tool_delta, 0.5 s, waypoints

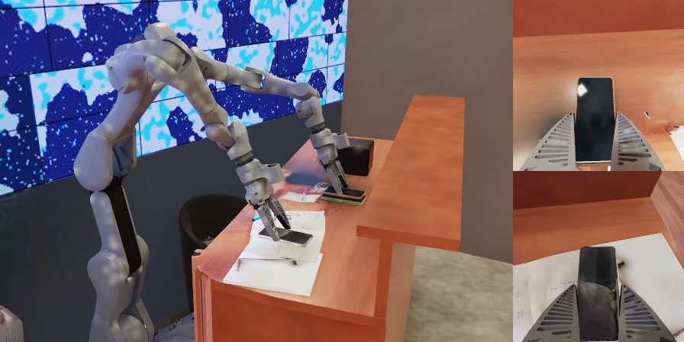R 76 760 1536, 45 87 -22, -45 1 -89, 74. L 332 791 1975, 39 90 -19, -42 -1 -91, 70. Camera 837, 0 34 94, 100 0 0

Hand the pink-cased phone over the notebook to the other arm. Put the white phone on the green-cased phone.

R495460493522500462460 L494498507500500499526
